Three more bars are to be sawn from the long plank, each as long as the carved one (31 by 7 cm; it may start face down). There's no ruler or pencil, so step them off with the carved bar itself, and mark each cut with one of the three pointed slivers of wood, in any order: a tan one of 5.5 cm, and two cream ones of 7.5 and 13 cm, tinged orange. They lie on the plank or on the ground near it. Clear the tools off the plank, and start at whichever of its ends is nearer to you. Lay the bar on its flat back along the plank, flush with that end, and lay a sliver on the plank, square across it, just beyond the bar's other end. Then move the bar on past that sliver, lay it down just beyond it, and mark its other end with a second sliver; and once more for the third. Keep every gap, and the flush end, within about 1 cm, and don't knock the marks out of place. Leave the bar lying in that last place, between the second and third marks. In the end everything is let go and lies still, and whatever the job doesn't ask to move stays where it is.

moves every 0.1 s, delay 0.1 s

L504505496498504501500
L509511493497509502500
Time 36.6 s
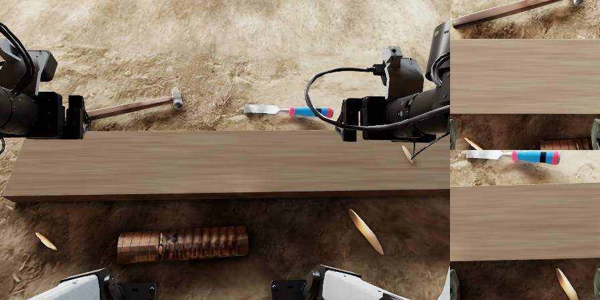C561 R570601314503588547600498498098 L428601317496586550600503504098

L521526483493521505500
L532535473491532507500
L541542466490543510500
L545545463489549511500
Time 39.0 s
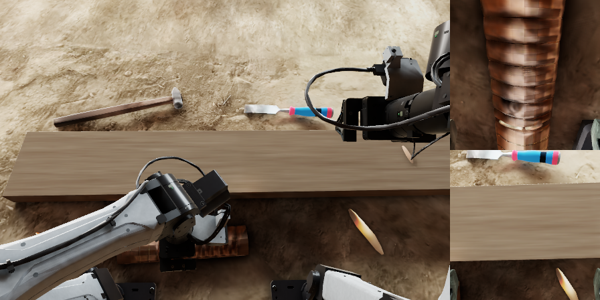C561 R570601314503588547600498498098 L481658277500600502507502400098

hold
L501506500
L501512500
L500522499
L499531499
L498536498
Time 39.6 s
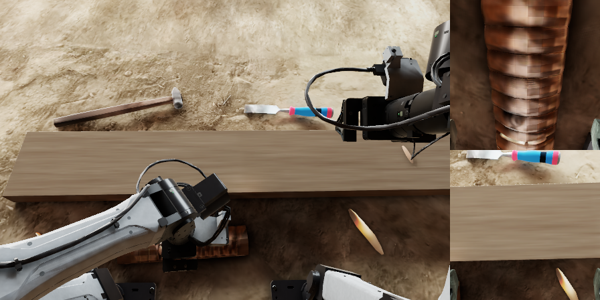C561 R570601314503588547600498498098 L482664277503600504507504400098

L496537497498501503500
L496529497
L496522497
L498513498
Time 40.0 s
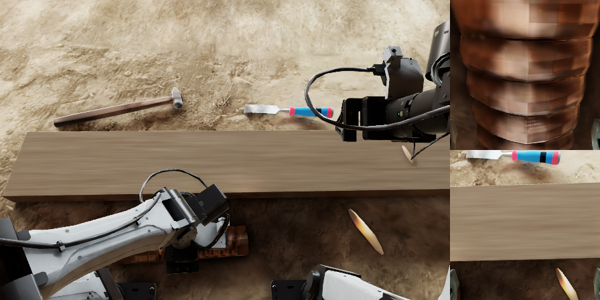C561 R570601314503588547600498498098 L482675277502600503507503400098

L498509498
L498505499
L498504499
L499503499
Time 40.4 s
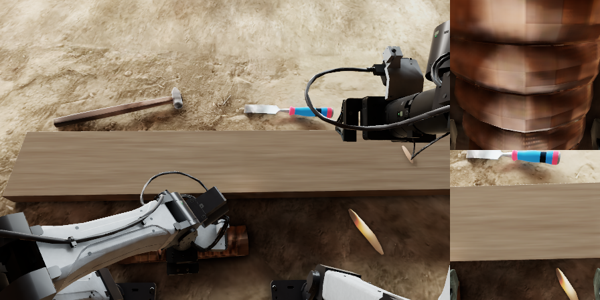C561 R570601314503588547600498498098 L482676277502600503507503400098

L498503499
L498502499
L498502499
L499502500
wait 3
L499501500500500500460
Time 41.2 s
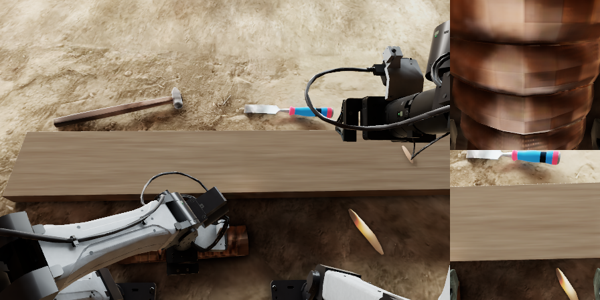C561 R570601314503588547600498498098 L482676277501600502507502400098

L499501500500500500460
L499499501501500501460
L498500501501500501460
L499498501501500501460
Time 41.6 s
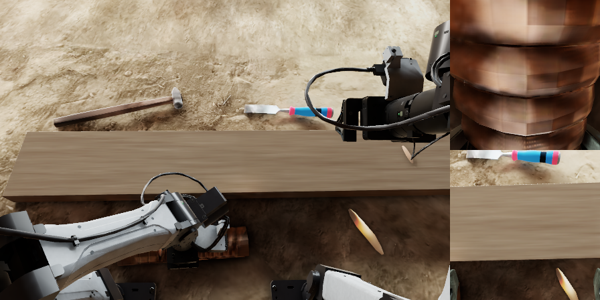C561 R570602314503588547600498498098 L482676276502600501507501400072

L498496501501500501460
L499491502
L500486502
L501476503
L502468504
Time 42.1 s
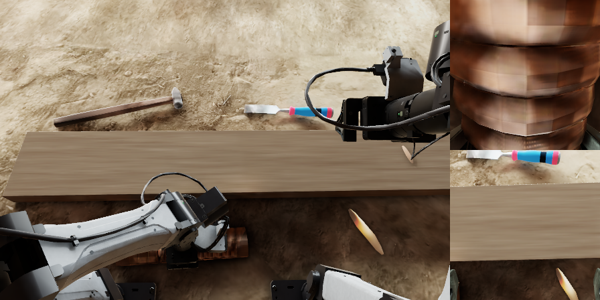C561 R570602314503588547600498498098 L480675275499600499507499400072

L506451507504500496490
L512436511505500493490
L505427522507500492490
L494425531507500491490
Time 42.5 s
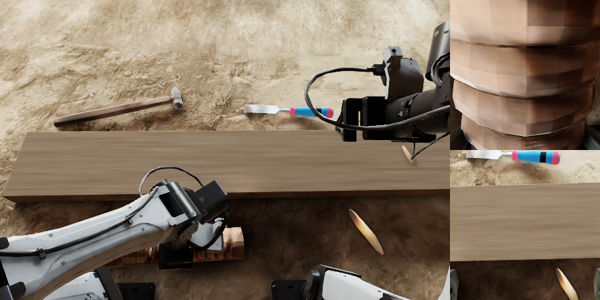C561 R570602314503588547600498498098 L478660275495600498507498400072

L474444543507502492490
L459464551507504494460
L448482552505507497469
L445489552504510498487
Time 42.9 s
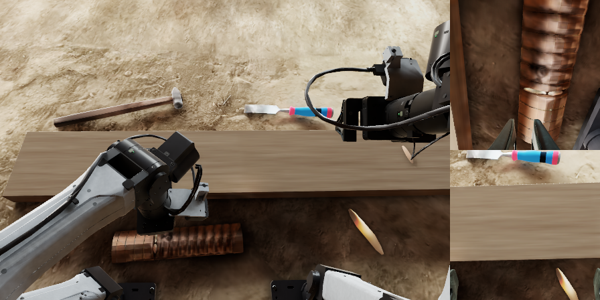C561 R570602314503588547600498498098 L465648290500600502515502401000

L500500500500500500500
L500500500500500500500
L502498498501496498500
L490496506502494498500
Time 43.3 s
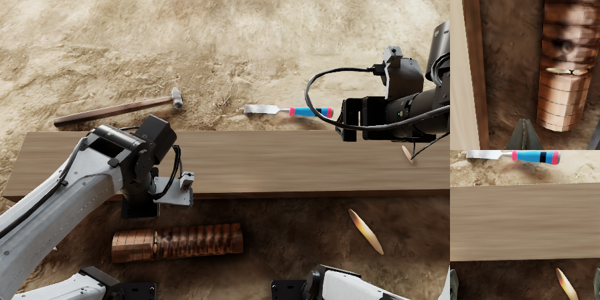C561 R570602314503588547600498498098 L461648293499600501514501401000

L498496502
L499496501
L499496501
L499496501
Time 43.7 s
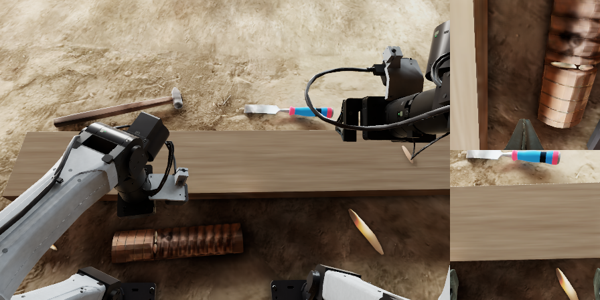C561 R570602314503588547600498498098 L460648293499600501515501401000

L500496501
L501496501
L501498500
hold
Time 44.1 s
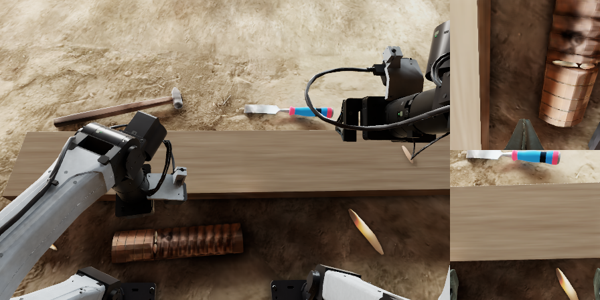C561 R570602314503588547600498498098 L460648293500600502515502401000

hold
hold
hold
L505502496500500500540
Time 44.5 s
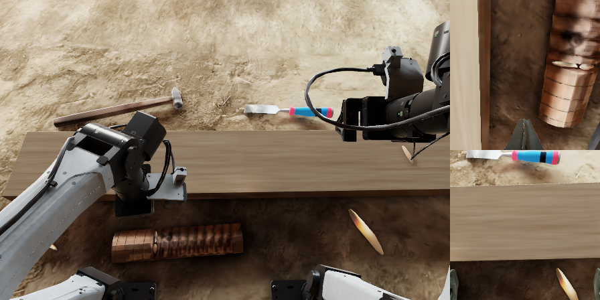C561 R570602314503588547600498498098 L460648293501600502515502401000

L510505492500501500540
L522513480500502500540
L533520469500503500540
L538523462500502501540
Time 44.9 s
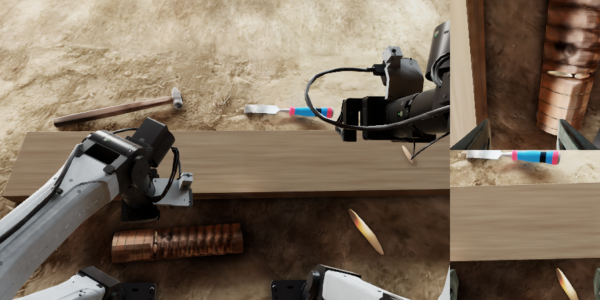C561 R570602314503588547600498498098 L466651289502600504508504400068

L537523462500500501528
L527518471500496501512
L517513479499494502500
L507508488499494502500
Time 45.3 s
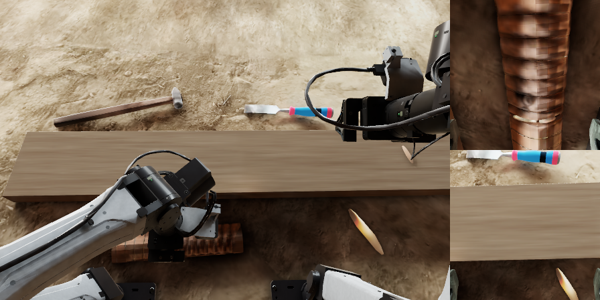C561 R570602314503588547600498498098 L478656279503600505504505400096

L502507493499495502500
L499506496499497503500
L499505496499498503500
L499505497499499503500
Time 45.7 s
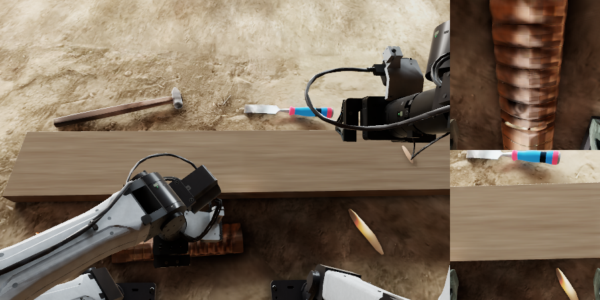C561 R570602314503588547600498498098 L479656279503600505507505400096

L499505497
L498504498
L498503499
hold
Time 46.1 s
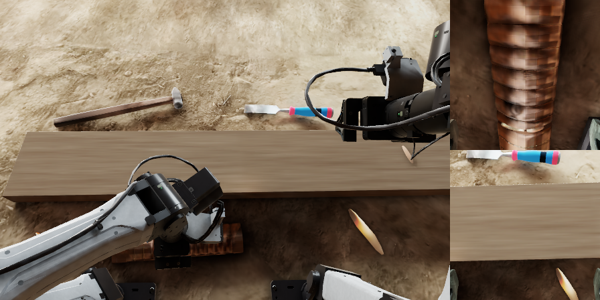C561 R570602314503588547600498498098 L479657278502600504508504400096

hold
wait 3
L500506500
L500512500
L500522500
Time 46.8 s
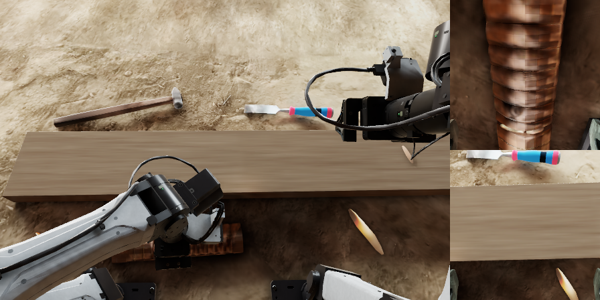C561 R570602314503588547600498498098 L479660278501600504508504400096

L499530500
L498534499
L497535499
L497527499
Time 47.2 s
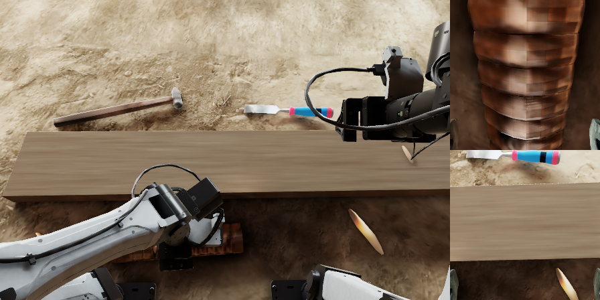C561 R570602314503588547600498498098 L479671278502600505508505400096

L497520499
L498511500
L499507500
L500503501
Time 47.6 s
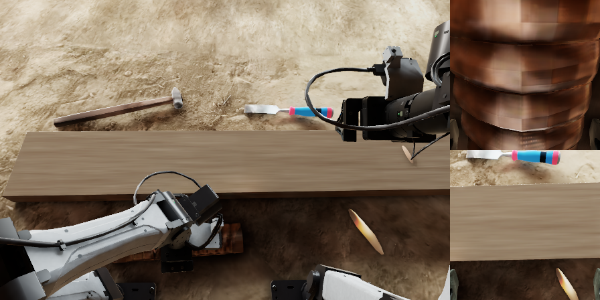C561 R570602314503588547600498498098 L478676278501600504508504400096

L500503501
L500502501
L500503501
L500503501
L500502501
L500502501
L500503501
L500503501
L500503501
L499503501
L499503501
L500503501
L500501501500500500460
L499500501500500500460
L499500502501500500460
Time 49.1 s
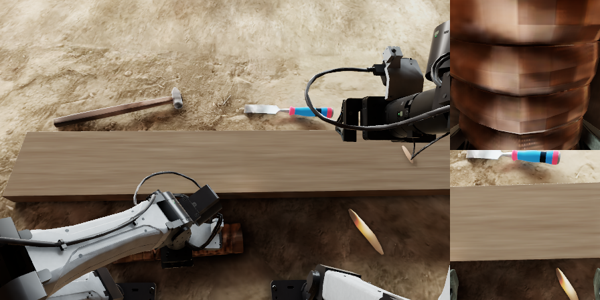C561 R570602314503588547600498498098 L479676277501600504508503400071

L499500502501500501460
L499498502501500501460
L498496502501500501460
L499492502
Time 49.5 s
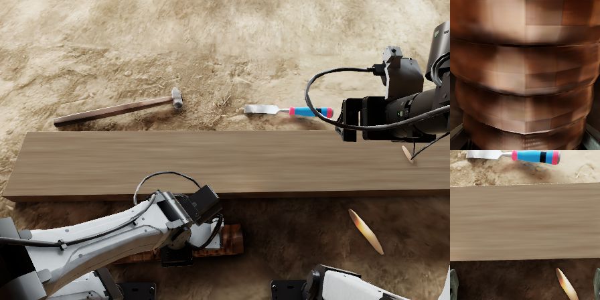C561 R570602314503588547600498498098 L479676277501600504508504400072

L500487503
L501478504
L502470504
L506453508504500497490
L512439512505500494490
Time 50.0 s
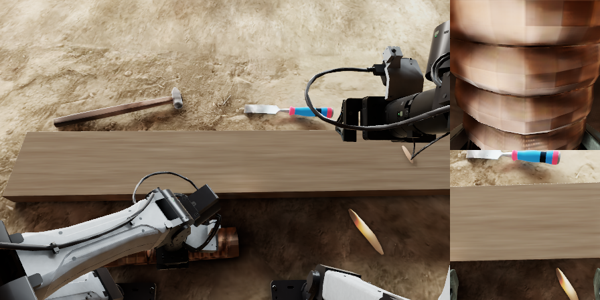C561 R570602314503588547600498498098 L475671275494600499508500400072

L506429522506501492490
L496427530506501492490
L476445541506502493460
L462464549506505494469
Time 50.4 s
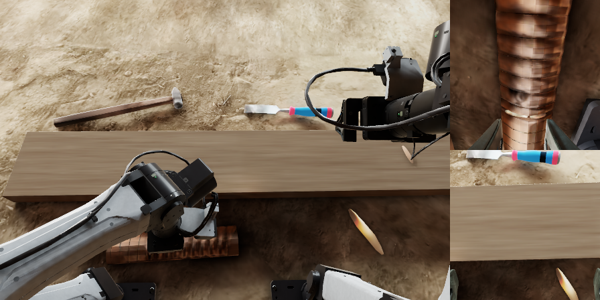C561 R570602314503588547600498498098 L472650282499600503512503401023

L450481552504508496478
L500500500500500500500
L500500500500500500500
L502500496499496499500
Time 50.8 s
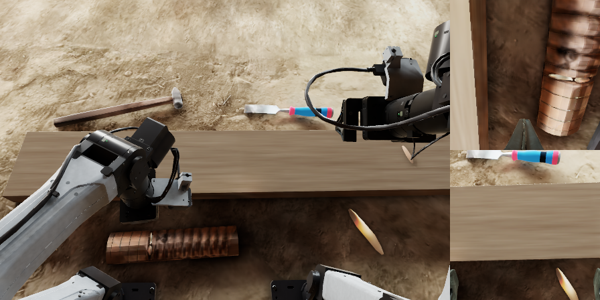C561 R570602314503588547600498498098 L466648288500600504510504401000

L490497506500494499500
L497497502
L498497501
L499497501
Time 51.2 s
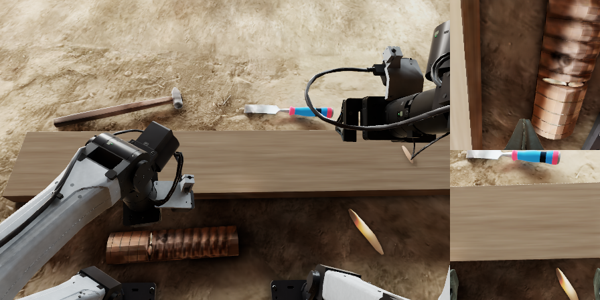C561 R570602314503588547600498498098 L463648290499600504515504401000

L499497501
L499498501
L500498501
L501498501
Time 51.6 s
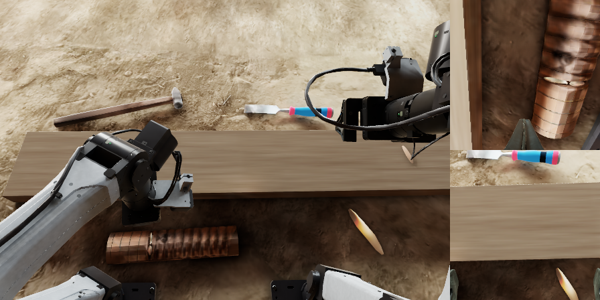C561 R570602314503588547600498498098 L463648290499600504516504401000

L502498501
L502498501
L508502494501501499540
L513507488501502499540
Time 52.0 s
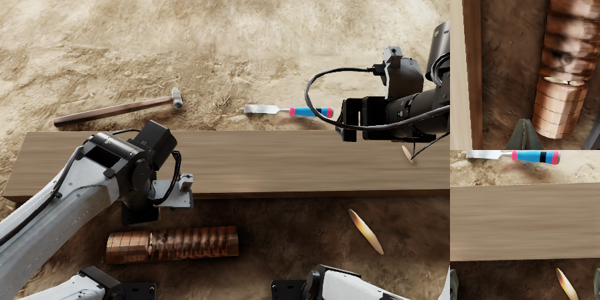C561 R570602314503588547600498498098 L463648290500600504515504401017

L524518473501505499540
L532529461500506500540
L528528462499503500540
L519522471499499501528
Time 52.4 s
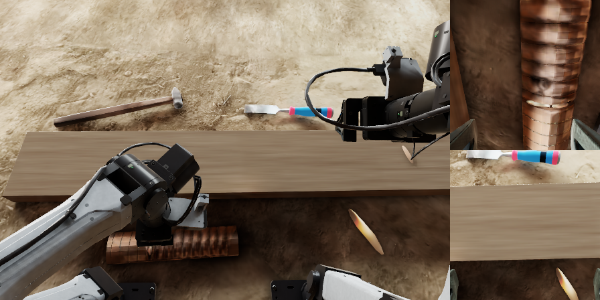C561 R570602314503588547600498498098 L473655281501600505503505400084

L509513484500496501512
L503508491500496501500
L499506495500496501500
L498506496
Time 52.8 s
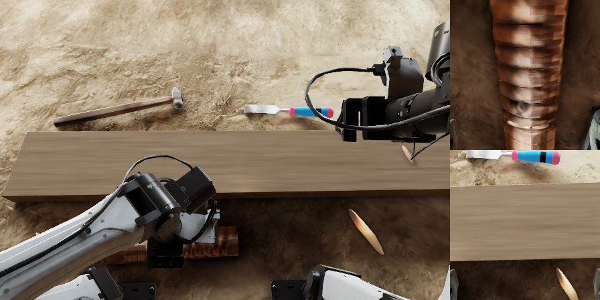C561 R570602314503588547600498498098 L476656278501600505505505400096

L498506496
L499505497
L499503498
L499502499
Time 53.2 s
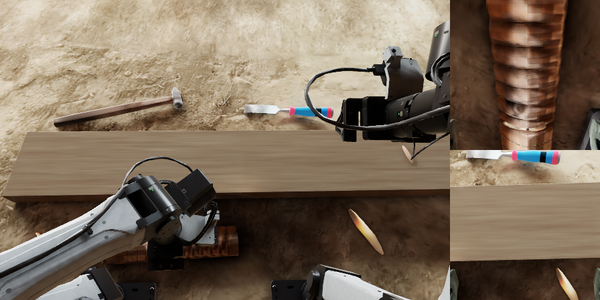C561 R570602314503588547600498498098 L476657277501600505506505400096

hold
hold
hold
hold
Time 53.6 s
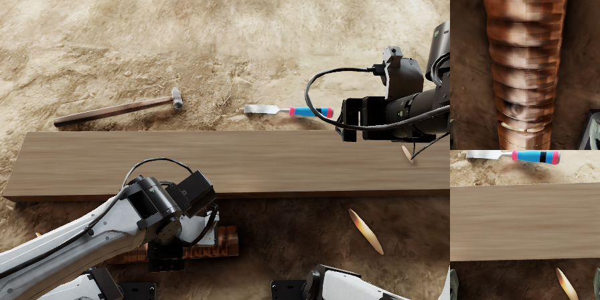C561 R570602314503588547600498498098 L475658277501600505507504400096

L500505501
L500511501
L499523500
L498531499
L497537497
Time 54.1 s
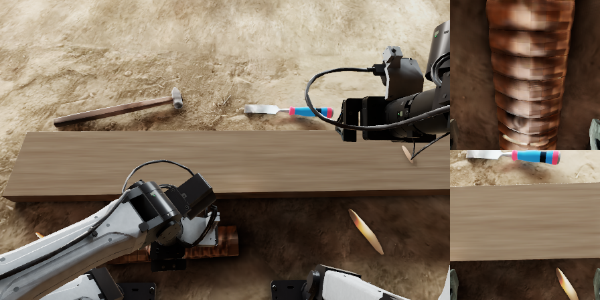C561 R570602314503588547600498498098 L477664278504600507507507400096

L496538496498501503500
L495531496498501503500
L494523496498500503500
L496515498499500503500
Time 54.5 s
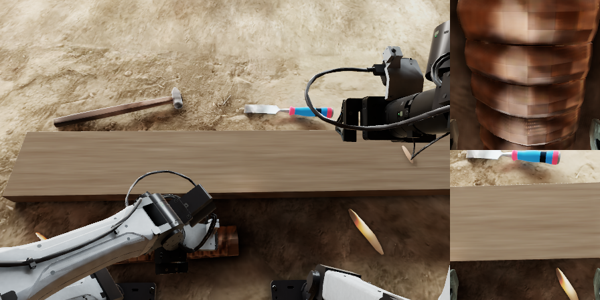C561 R570602314503588547600498498098 L476674277503600507506507400096

L497510498
L497507499
L497505499
L497504499
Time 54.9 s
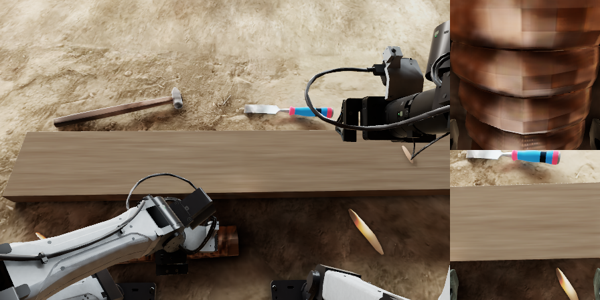C561 R570602314503588547600498498098 L476676277503600507506507400096

L497504499
L497504499
L497504499
L497504499
L497504499
L497504499
L497504499
L497504499
L497504499
L497504499
L497503499499500502460
L497502499499500502460
L497502500499500502460
L497502499499500502460
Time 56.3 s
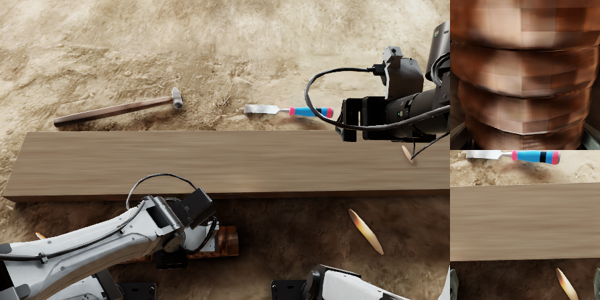C561 R570602314503588547600498498098 L476676277503600507506507400072

L497502499499500502460
L497502499499500502460
L497502499
L498502499
L498502499
L498502499
L498502499
L498502499
L498502499
L498502499
L498502499
L498500499
L498498499
L498494499
L499489501
L500480501
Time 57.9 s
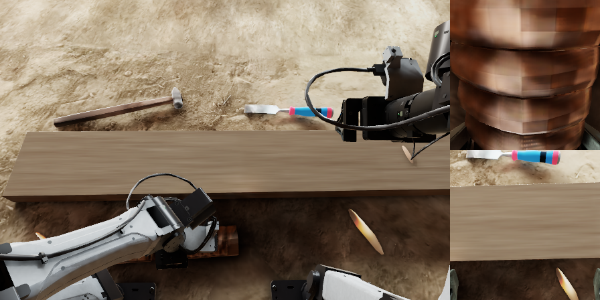C561 R570602314503588547600498498098 L476675276502600506506506400072

L502472502
L505456506502500498490
L511441510504500495490
L507430522506500492490
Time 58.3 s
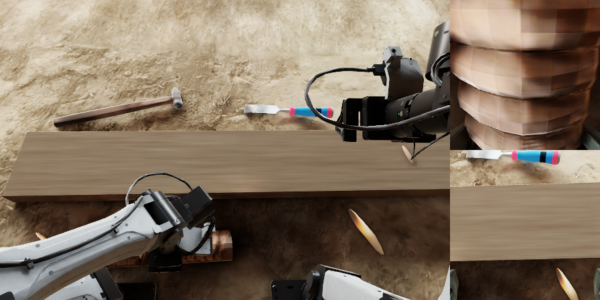C561 R570602314503588547600498498098 L473666274495600500506501400072

L498426529506501492490
L480443541506502492490
L468460549506505493490
L457477553505508495490
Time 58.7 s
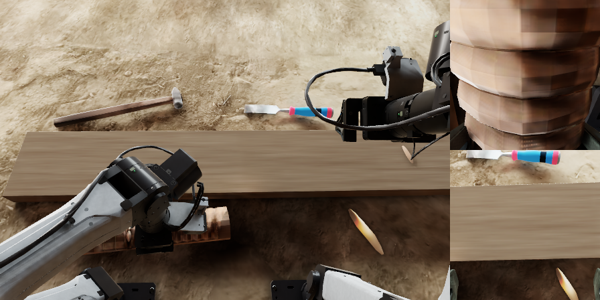C561 R570602314503588547600498498098 L466649285499600504513504401072

L453484553504511496490
L451490555504513497490
L452491557504514497490
L452491559505514496490
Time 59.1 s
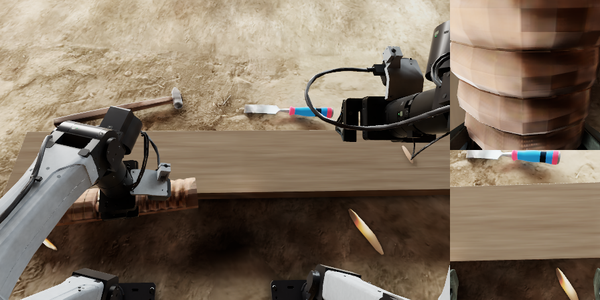C561 R570602314503588547600498498098 L447649300500600503513503401072

L452490560505513496490
L451490560506512496490
L451490560506511496490
L450492561507509496490
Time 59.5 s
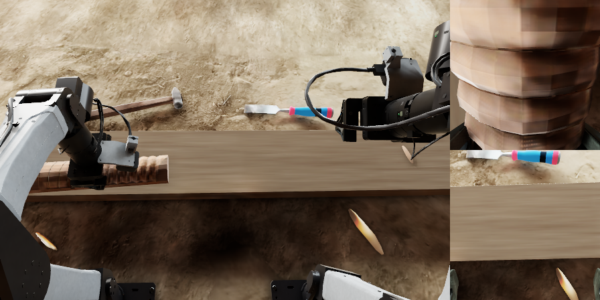C561 R570602314503588547600498498098 L428650316502600502509502400072

L449494561507509497490
L456501553507508497490
L463506545506507497490
L476506532505505498490
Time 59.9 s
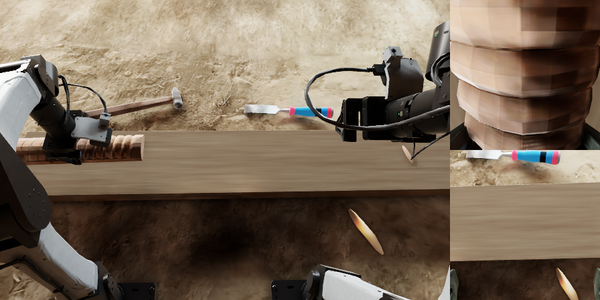C561 R570602314503588547600498498098 L412654332504600503505503400072

L485503525506504498490
L492495517506503498490
L495489514507502498490
L496487512507502499490
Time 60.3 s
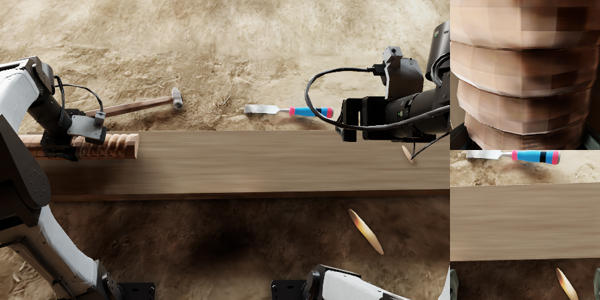C561 R570602314503588547600498498098 L409658335505600502502502400072

L496487512507501499490
L496487511506501499490
L497487510506501499490
L497488509505501499490
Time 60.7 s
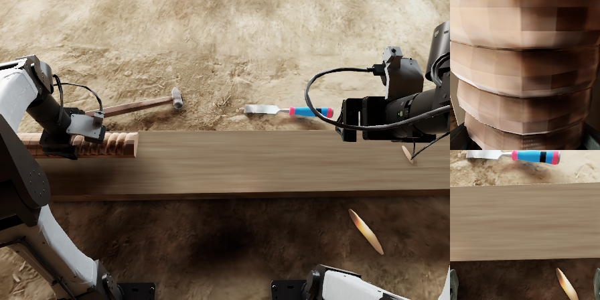C561 R570602314503588547600498498098 L408657336506600505502505400072

L499492505503500499490
L500494503
L500496501
L500497500
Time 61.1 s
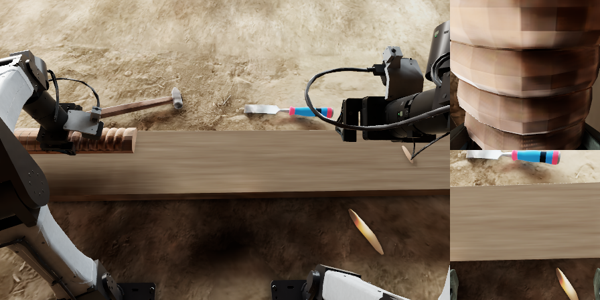C561 R570602314503588547600498498098 L408656338506600508501508400072

L500498500
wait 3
L499505498499500500490
L499511497497500500490
L500518495495500499490
L500525494493500499490
L500526494492500498490
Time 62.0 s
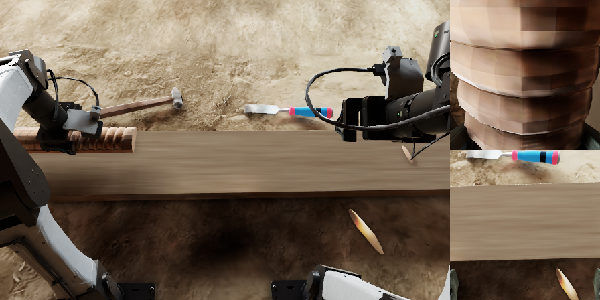C561 R570602314503588547600498498098 L408656338507600507502507400072

L500525493493500498490
L500519494495500499490
L500514495496500500490
L501513495496500500490
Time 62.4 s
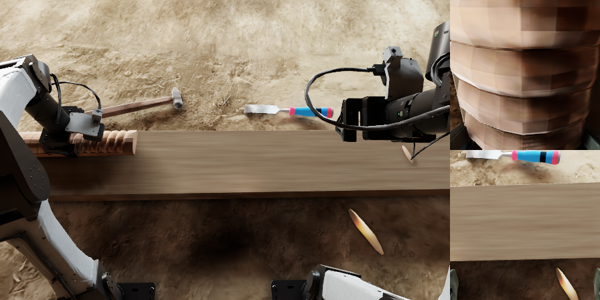C561 R570602314503588547600498498098 L408659338508600504502504400072

L501513495496500500490
L501513495496500500490
L501513495496500500490
L501513495496500500490
L501510495496500500490
L501506496
L501504497
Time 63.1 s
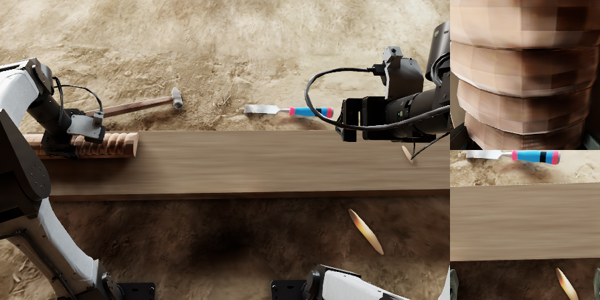C561 R570602314503588547600498498098 L408661337508600502502502400072

L501503498
L501503498
L502503498
L501503498
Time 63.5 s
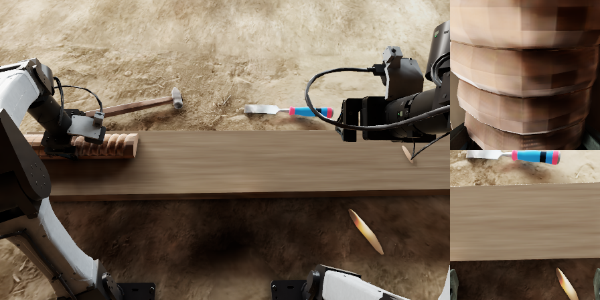C561 R570602314503588547600498498098 L408662337507600502501502400072

L502502499
L502502499
L501502500
L501502500
L501502500
L501502500
L501502500
L501502500
L501502500
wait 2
L501500500500500499525
L501499500500500499525
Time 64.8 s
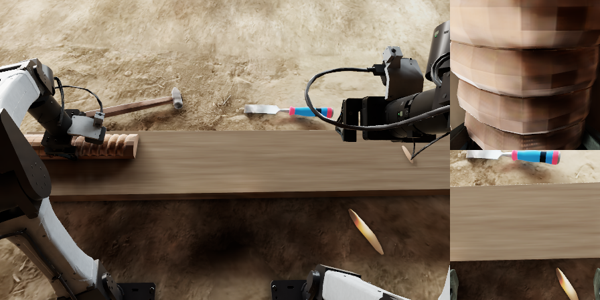C561 R570602314503588547600498498098 L408662337507600501501501400074

L501499500500500499521
L500498502
L500496503502501501500
L500494503503501501500
L499490504504501502500
L499485504505501502500
L499477505508501503500
L499468506510501504500
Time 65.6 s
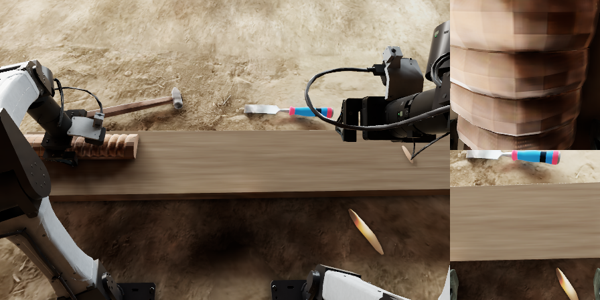C561 R570602314503588547600498498098 L408662336509600500502500400095

L497455500509495504500
L494442493509490504500
L491444486508471504500
L487451483509455504500
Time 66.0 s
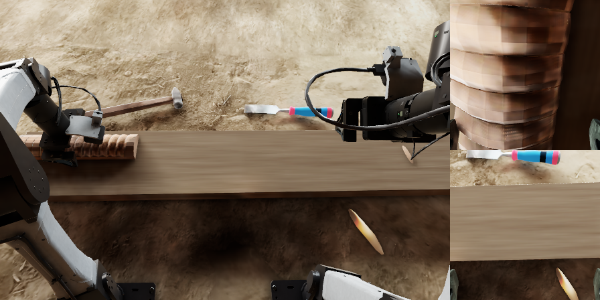C561 R570602314503588547600498498098 L409656333510600501512500401095

L486464474507442504500
L488476464504436502500
L488482461503433501500
L487482462503432502500
